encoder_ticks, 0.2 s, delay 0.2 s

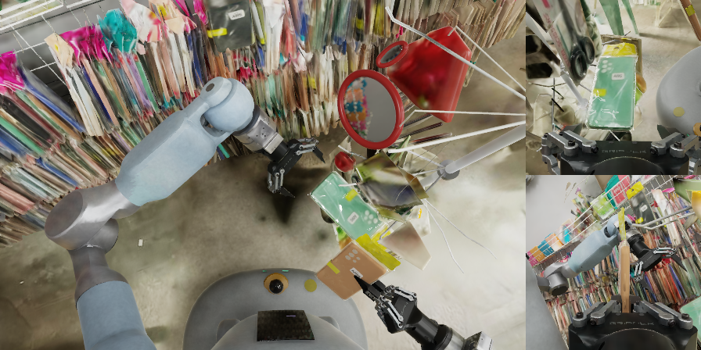R joints -151 59 61 133 62 21 -55, 162 -162 691, 67 74 0, 66 -59 -47, 10. L joints -1 -64 30 -89 -11 7 84, 378 -84 602, -35 -58 -73, -71 68 -20, 103. Camera 187 30 1536, 22 -1 -98, -3 -100 0
336,2714,2738,3562,2749,2284,1420,10,2037,1322,2393,1039,1928,2129,3008,103

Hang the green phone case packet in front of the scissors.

340,2722,2739,3562,2746,2276,1416,0,1957,1288,2484,1077,1903,2132,2994,103
